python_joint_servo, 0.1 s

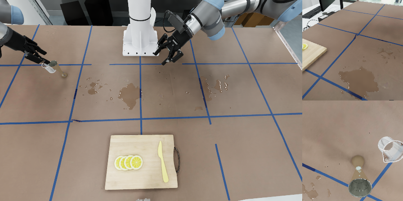R joints 54 -111 119 -56 142 115, 290 -499 164, -15 30 -94, -89 -46 0, 72. L joints -23 -103 -116 -144 -91 -19, 362 93 226, 34 -68 -65, -89 -45 0, 69. Camera 804 5 704, -41 7 -91, 6 100 5
right.servo_j([0.939, -1.940, 2.070, -0.984, 2.480, 2.011])
right.gripper.move(0.072)
left.servo_j([-0.394, -1.796, -2.025, -2.507, -1.589, -0.326])
left.gripper.move(0.069)

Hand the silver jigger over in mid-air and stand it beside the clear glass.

right.servo_j([1.045, -1.952, 2.154, -1.168, 2.546, 1.873])
